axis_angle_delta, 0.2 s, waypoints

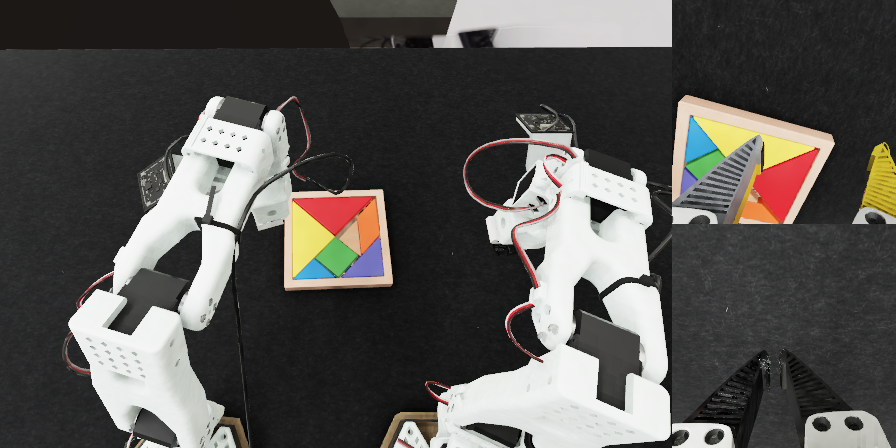R 193 -212 56, 5 -1 -100, 4 -100 1, 0. L 240 53 64, 3 0 -100, 95 30 3, 51. Camera 31 -8 455, 43 -3 -90, -1 -100 2

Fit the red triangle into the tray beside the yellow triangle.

right position: 0.0 0.0 0.0; rotation: -0.24 -0.64 -0.73 0.1
left position: -1.4 5.1 0.5; rotation: -0.03 -0.11 0.99 10.1; gripper: 5.0
